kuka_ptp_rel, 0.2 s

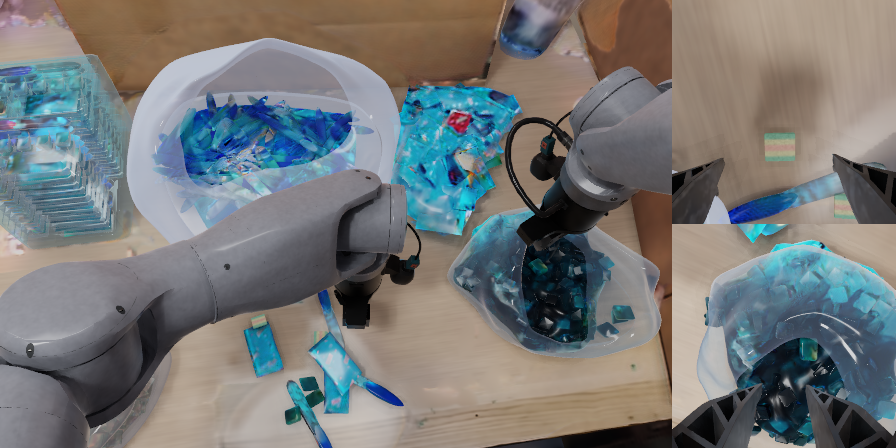R joints 40 -53 -87 -94 119 37 11, 393 -344 151, 0 -1 -100, 38 -93 1, 25. L joints 25 -90 7 -61 -4 52 -61, 391 -81 36, 1 0 -100, -98 18 -1, 63. Camera 97 -15 843, 46 -7 -88, -14 -99 0

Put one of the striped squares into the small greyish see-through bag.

R: GRIP(24.7)
L: PTP_REL {A1 0.42, A2 -0.23, A3 -0.05, A4 0.61, A5 0.03, A6 -0.01, A7 0.41}
L: GRIP(50.1)
